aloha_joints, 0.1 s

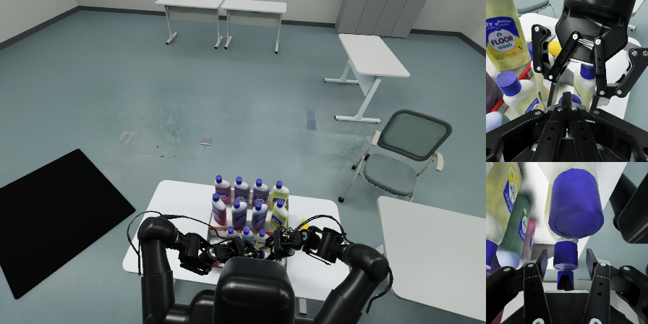R joints 104 -35 -39 98 -101 -3 33, 301 -75 183, -4 64 -77, -100 -6 0, 53. L joints -102 21 33 -119 75 15 20, 302 -62 214, 33 -75 -57, -92 -40 -1, 0. Camera -42 8 1223, 65 4 -76, 9 -100 3
[-1.784, 0.367, 0.581, -2.080, 1.313, 0.262, 0.342, 0.00, 1.807, -0.615, -0.680, 1.717, -1.764, -0.046, 0.573, 0.61]

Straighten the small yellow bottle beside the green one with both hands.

[-1.768, 0.353, 0.587, -2.068, 1.325, 0.272, 0.349, 0.00, 1.808, -0.608, -0.681, 1.707, -1.759, -0.049, 0.577, 0.15]
